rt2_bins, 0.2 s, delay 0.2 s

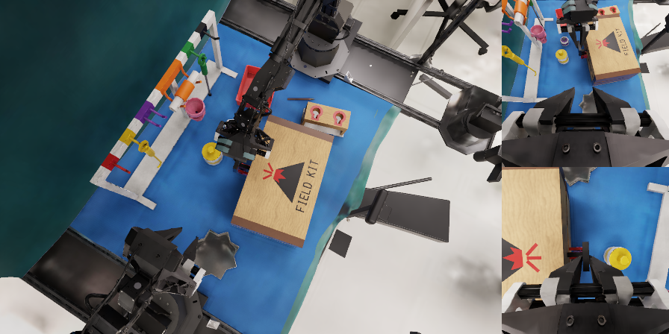R 21 17 107, -1 47 -88, 98 17 8, 11. L 0 253 280, 0 -71 -70, -100 -1 1, 33. Camera -118 201 891, 12 -22 -97, -87 -49 0

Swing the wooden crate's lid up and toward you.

0 115 126 152 133 100 127 255 128 128 128 128 128 128 127
